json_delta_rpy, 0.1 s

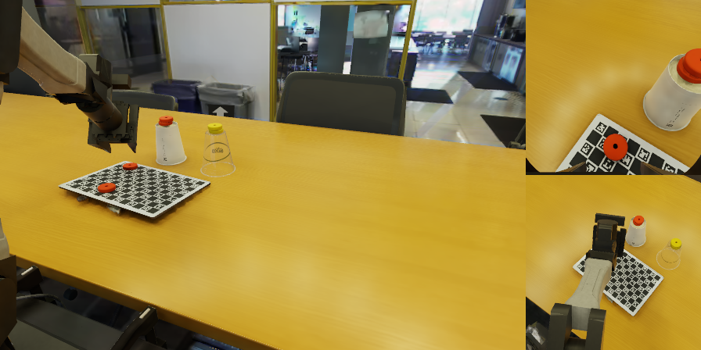R 475 250 78, 68 38 -63, 46 -89 -4, 59. Camera -82 -365 377, 83 34 -45, 38 -93 0

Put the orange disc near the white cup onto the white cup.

{"arm": {"position": {"x": 2.7, "y": 1.4, "z": -1.2}, "grip": 0.79}}
